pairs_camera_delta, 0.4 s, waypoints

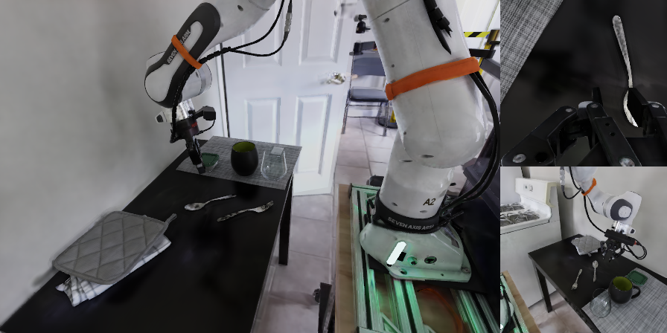R -158 5 812, 27 89 38, 19 33 -92, 32. Camera 534, -4 -84 -53

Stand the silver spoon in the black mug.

position x=-10 y=+31 z=-73 rotation rx=+14.9 ry=-8.8 rz=-16.5 grip=+1
